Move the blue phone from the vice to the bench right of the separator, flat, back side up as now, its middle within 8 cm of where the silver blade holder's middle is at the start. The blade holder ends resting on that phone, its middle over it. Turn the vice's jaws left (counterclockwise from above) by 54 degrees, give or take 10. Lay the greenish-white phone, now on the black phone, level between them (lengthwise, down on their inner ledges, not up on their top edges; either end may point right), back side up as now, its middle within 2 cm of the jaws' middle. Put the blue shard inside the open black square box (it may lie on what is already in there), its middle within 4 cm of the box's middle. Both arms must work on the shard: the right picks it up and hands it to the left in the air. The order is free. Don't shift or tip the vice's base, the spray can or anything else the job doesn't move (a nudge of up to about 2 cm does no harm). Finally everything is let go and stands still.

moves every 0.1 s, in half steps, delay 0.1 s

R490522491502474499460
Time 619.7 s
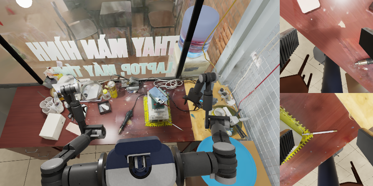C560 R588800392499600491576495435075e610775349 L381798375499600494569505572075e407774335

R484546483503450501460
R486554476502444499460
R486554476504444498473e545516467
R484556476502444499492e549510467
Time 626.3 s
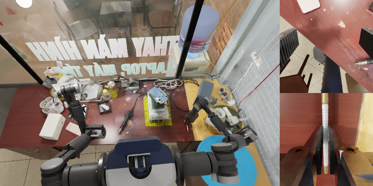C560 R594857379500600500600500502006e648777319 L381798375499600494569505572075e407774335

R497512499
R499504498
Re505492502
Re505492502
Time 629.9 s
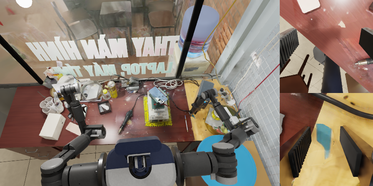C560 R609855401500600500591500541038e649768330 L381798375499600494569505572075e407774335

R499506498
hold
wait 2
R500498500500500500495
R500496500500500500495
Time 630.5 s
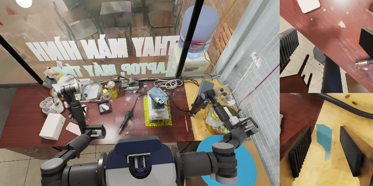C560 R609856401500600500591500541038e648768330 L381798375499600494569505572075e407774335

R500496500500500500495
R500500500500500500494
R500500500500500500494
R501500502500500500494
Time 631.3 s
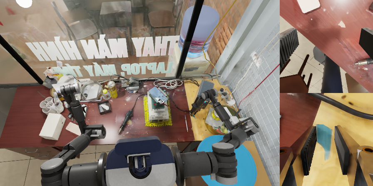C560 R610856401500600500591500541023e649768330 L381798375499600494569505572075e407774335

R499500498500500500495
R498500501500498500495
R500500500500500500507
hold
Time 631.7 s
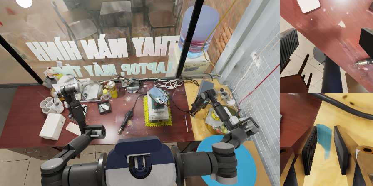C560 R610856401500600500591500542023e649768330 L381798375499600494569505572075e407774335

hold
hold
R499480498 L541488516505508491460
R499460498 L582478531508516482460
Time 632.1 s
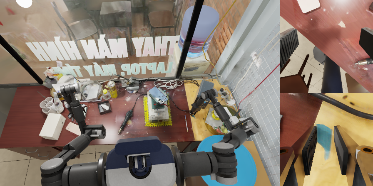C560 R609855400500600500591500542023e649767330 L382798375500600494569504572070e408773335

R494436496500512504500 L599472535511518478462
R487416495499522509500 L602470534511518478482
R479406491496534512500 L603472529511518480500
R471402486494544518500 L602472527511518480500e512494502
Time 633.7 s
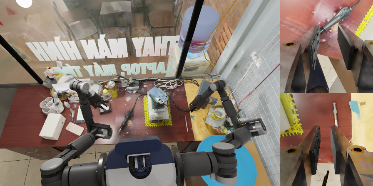C560 R595818393478597495597521488012e653762332 L427786388531595506582470549024e419768337

R542580513508454477528
R544592512510452477520
R542594513511454478500
R529594503507470484500
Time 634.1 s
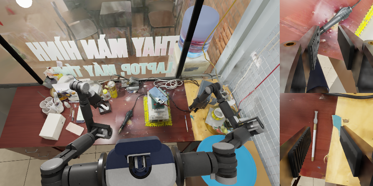C560 R603834397494600499598507520038e652763331 L427786388531595506582470549024e419768337

R514590498501484493500
R507574495498492496500
R500554494
R497528497
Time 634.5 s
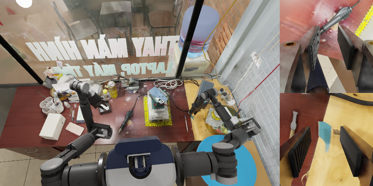C560 R607850398500600500595500531038e650767329 L427786388531595506582470549024e419768337

R498508496
hold
hold
R503508501
R504516500
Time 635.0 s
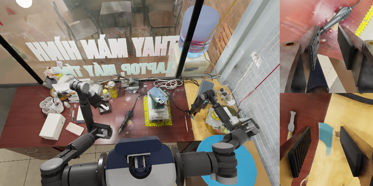C560 R607853398500600500595500531038e649768328 L427786388531595506582470549024e419768337

R503516497
R501514497
R499508498
hold
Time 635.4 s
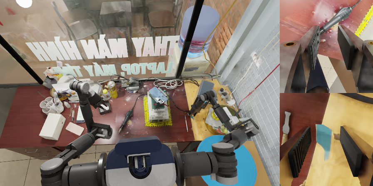C560 R607856397500600500595500531038e649769328 L427786388531595506582470549024e419768337

hold
hold
R500502500
R500504500
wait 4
R500498500502500499495
R500494500502500499495
R502498499500500500495
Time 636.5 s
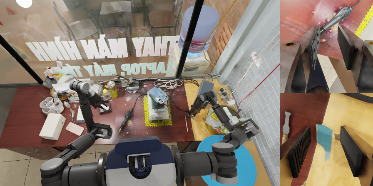C560 R607856398500600501595500531035e649769328 L427786388531595506582470549024e419768337

R500500500500500500494
R500500500500500500495
R500500500500500500494
R500500500500500500494
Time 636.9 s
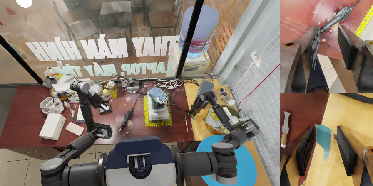C560 R607856398500600501595500531029e649769328 L427786388531595506582470549024e419768337

R500500500500500500495
R500500500500500500494
R500500500500500500492
R500500500500500500495
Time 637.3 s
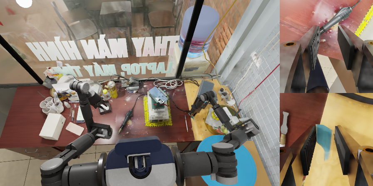C560 R608856398500600501595499531024e649769328 L427786388531595506582470549024e419768337

R498500501500500500492
R500500500500500500495
R500500500500500500495
R500500500500500500495
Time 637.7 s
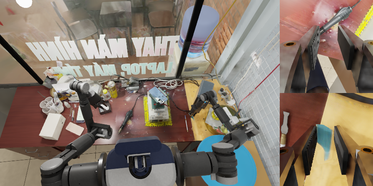C560 R608856398500600501595499531022e649769328 L427786388531595506582470549024e419768337

R500500500500500500506
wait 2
R500486500 L529494503502506495500
R500472500 L556488505506510489500
R498454501499504503500 L562486505506510489500e492508497
R496440500500508504500 L564488502504510490500
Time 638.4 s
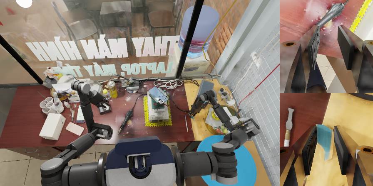C560 R607853396500600500595500531022e650768328 L435784389536593507582465545024e419769337

R483420496497526510500 L559490502505510491500
R472406490495544515500 L564488502506510489500e494508496
R463400494494548518500 L563488500506510489500e490508497
R459402491493550520500 L560490499505510491500
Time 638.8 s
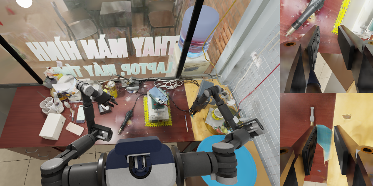C560 R602835394490599497599510506022e653764329 L449781390545589508582456537024e419770337

R450406494492548518500 L562488498505510491500
R443412493490546517500 L566486497505510491500e493504499
R431416496489544520500 L563490496505510491500e489506500
R428420497486542519500 L559492497505510491500
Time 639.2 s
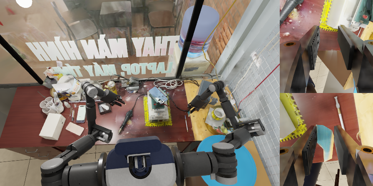C560 R588814391473596495590523463023e651763333 L465777390552585509581448528024e419771336

R422422500486540519500 L563490496505508491500
R416424502486538519500 L567488494504508490500e494502500
R409430500482540518500 L566490492503510490500e486502503
R405438500482540518500 L560492495504510494500
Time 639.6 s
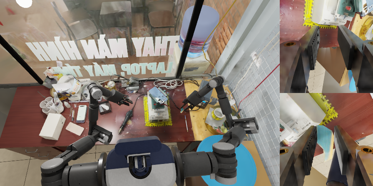C560 R574800390461592493573527437023e644765338 L478775389559581508578441521024e420771336

R399450500480538519500 L560492495506508493500
R395460497476536521500 L563490491505508491500e490502502
R393470496473536520500 L565490491504510490500e481500508
R389480498473536520500e418540510 L560492493505508491500
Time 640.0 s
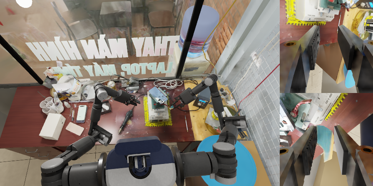C560 R553790390447584492546521414023e631770344 L492773388564576507575435514024e419771336

R387484494473534520500e416544500 L560492493504508494500
R388484490473534520500 L565490489503510492500e493492509
R403486490476528516500 L553492491503506492500e476492514
R416490491480524515500 L535498496503504497500
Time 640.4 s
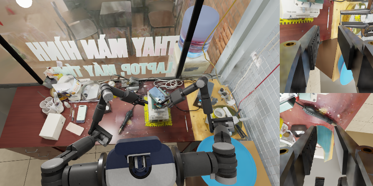C560 R530786389434574493518506402023e616777344 L505770386570571505571430508024e419771336

R455494495490512508500 L516500498
R488498496 L506500498e492496506
Le489496505
hold
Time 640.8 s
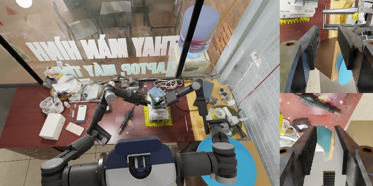C560 R521785388429571493510500400023e610781343 L509770385571571505570429506024e418770337

hold
hold
L517520504
L533540508503500501500
L533538502e476502504
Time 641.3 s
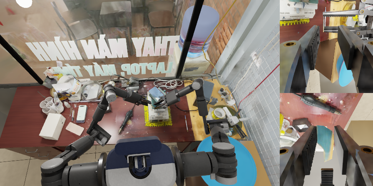C560 R521785388429571493510501401023e610781343 L511772387571571505570429506024e417770338

L529532497e464496513
L512530504
L513522501
L509512501e480492510
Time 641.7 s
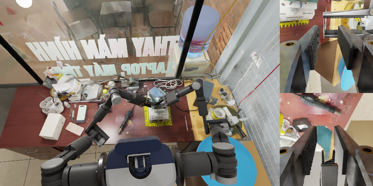C560 R521785388429571493510501401023e610781343 L516779387570571505571429505024e413771338

L502504499e477490512
L494504502
hold
hold
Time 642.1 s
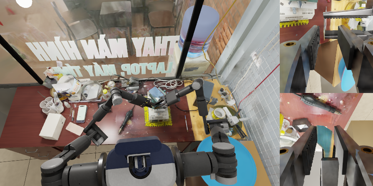C560 R521785388429571493510501401023e610781343 L517780386570571505571430505024e411770339

L500500500500500500475
L500500500500500500475
L500500500500500500486
hold
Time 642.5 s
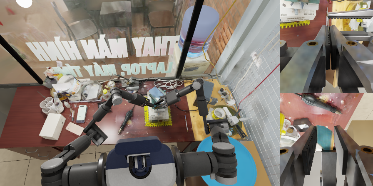C560 R522785389429570494509501400023e610781343 L517780387570571506571430506001e411770339

hold
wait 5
R500500500500500500514
R500500500500500500506
hold
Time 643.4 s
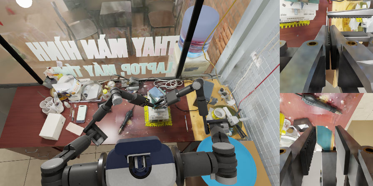C560 R522785389429570494509501400027e610780343 L517780387570571506571430506001e411770339

hold
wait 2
R513488501504482488500 L469488504
R528478504508464477500 L437474509499500503499
R517476510509460475500 L407486525500500506499e418470527
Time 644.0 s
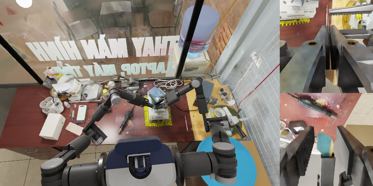C560 R524784388435575488520501402029e609776347 L513778386570571504571430505001e408769340

R505486511511460474500 L395502534501502508499e404470524
R499494507511460474500 L384520543500502511499
R498496505509460475500 L386526544500500511499
R496498506509460475500 L392532542500500511499
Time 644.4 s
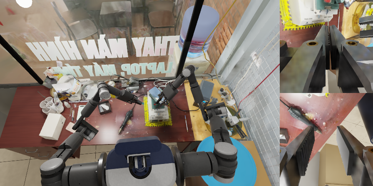C560 R526783389456587477549501413029e603760361 L492780393566575503575434504001e393765343

R496498506509460475500 L396534542500502511499
R496496506509460475500 L394538543500500511499
R496498506511458474500 L396540541500500511499
R497498508511458474500 L397544538500502511499
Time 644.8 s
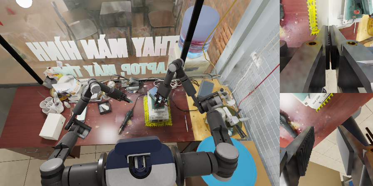C560 R527784390482595474573495432029e593746368 L470787401560580502580440502001e381762343

R496498506508460473500 L397546538500502511499e467494494
R497498503509460475500 L399550537498502512499e474494495
R495500504511458474500 L402552536498502512499
R496500506511460474500 L401554534498502512499
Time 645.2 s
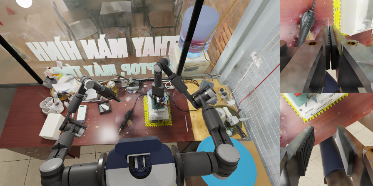C560 R527785391509597479589483457029e581735371 L450797408553585500585447499001e374760342

R498500505510460472500 L401556532500504511499
R498500505510460472500 L403556531500504511499
R496500506511458474500 L401558532498504512499
R496500506509458475500 L404558530498504512499e496484506
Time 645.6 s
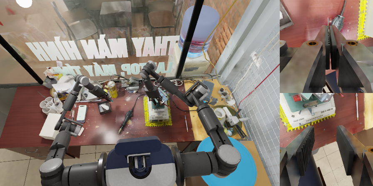C560 R527785393535593495593464487029e569728370 L427811416545589497589455494001e368756343

R498500505508458473500 L404560530501502513499e499484509
R495500504511460474500 L422552526499502509499
R496500506511458474500 L431544522499504509499
R498502505508458473500 L464520513
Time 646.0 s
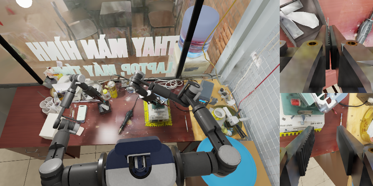C560 R527786394550586512586449509029e562725368 L411821421539592497592461492001e367753344

R498502505511460474500e473508487 L490504502
R496502506511458474500e478512489
R494504502509458475500
R497504503509460475500
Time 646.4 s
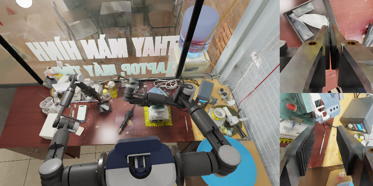C560 R527786396559571538565430530029e557726366 L407823422537593497592463491001e367751345

R499504507508458473500
R502512504514466471500
R507520501521472468500
R512534497527484465500e464562469
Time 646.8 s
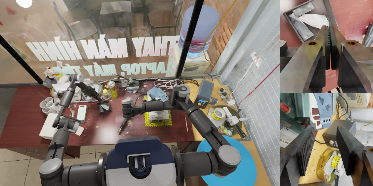C560 R527787398560555558542417536029e554729364 L407823422537593497592463491001e367751345

R517542493531494466500e475634445
R509534490516498481500
R505530481
R498504496
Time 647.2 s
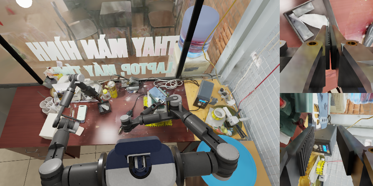C560 R530793397565533568523406524029e550745357 L407823422537593497592463491001e367751345

hold
hold
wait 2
R503512503509500490500 L501528502499500492499
R504526505520498481500 L502556504498500484499
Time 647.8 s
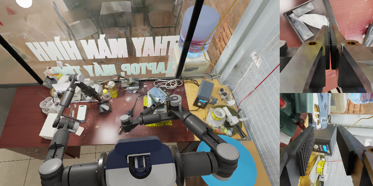C560 R529792399566528570520404519029e550751353 L407824423539592497591461490001e368751345

R505548491521500478500 L504566498496498480499
R506550489519500477500 L511562495496498480499
R517548495510502483500 L512552493498498484499
R528534510509502485500 L517542493497498486499
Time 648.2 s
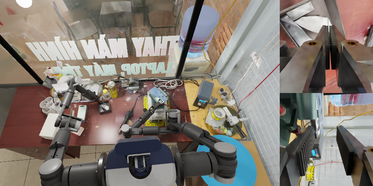C560 R531800399568507573505400504029e550770340 L409838422551586495585448492001e371749347

R525512520509500490500e511522485 L513532495498500490499e539454532
R521506520506500493500e515520489 L514522497499500492499
R515508509 L511510500e517474515
R505502502
